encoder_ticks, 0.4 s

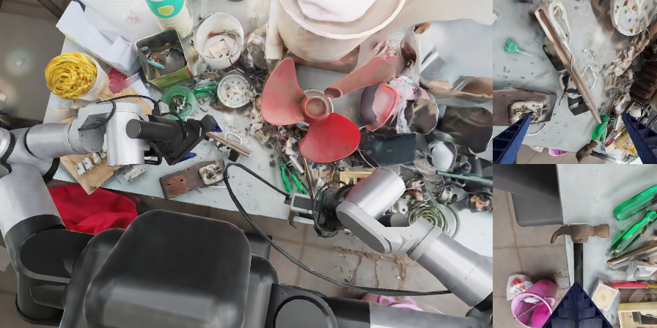R joints 92 -115 -86 -142 80 -65 56, 169 -281 101, -17 15 -97, 98 -6 -18, 0. L joints -50 56 -38 -133 69 82 -34, 309 53 124, 21 -37 -90, 68 -60 41, 103. Camera 186 -82 932, 10 2 -99, 18 -98 0
3093,745,1072,435,2963,1307,2681,0,1480,2688,1621,531,2838,2981,1661,103

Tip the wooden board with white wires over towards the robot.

3093,745,1072,435,2963,1307,2681,0,1420,2689,1565,529,2808,3002,1580,103
